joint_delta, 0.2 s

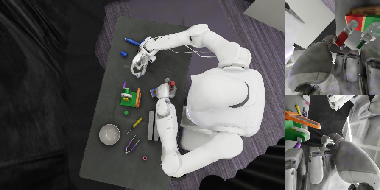R joints 46 -42 39 64 -61 34 34, 468 -142 169, -26 96 -4, -93 -24 28, 26, tips -50 -72 198, -49 -107 196, -28 -72 101, -7 -73 95, 13 -82 86. L joints 73 -34 -13 105 -83 -3 1, 250 -122 109, -44 -57 -70, 78 -62 2, 25, tips -47 73 194, -46 108 195, -26 75 101, -7 77 96, 12 80 85. Camera 393 244 1402, 3 -20 -98, -99 -14 0

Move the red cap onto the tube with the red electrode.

R500500500500500500500486t500501500i500500500m500500500 L495504497492496496504486t500500500m500500500
